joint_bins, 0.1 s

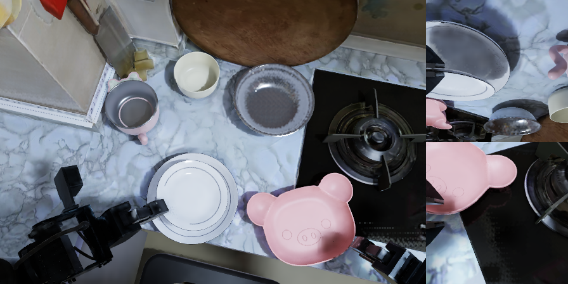R joints 50 -56 -23 -138 -129 33 -54, 242 -253 75, 30 32 -90, -37 -83 -42, 21. L joints 52 25 16 -143 116 38 39, 231 156 89, 53 -55 -64, 40 -51 76, 4. Camera 167 33 782, 31 7 -95, 21 -98 0

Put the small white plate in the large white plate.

128 128 128 128 128 128 128 51 127 127 126 134 122 130 119 0
